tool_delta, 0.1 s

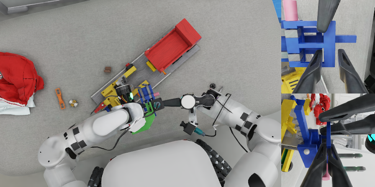R 62 886 44, -98 20 -7, -19 -98 -8, 3. L 29 887 33, 47 86 17, 33 0 -94, 18. Camera 1023, 1 100 9, 100 -1 0

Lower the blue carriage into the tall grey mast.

R500500500500500500497 L499498486501500500499
